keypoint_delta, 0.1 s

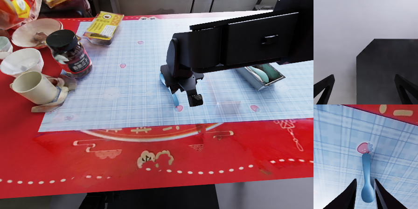R 62 362 265, -3 100 6, -96 -1 -27, 28. L -247 805 -4, 0 94 35, 100 0 1, 99. Base. Camera 422, -1 86 50, 100 1 0

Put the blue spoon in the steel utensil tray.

R499508498495500495504500498 L500500500500500500500500500 B500500500
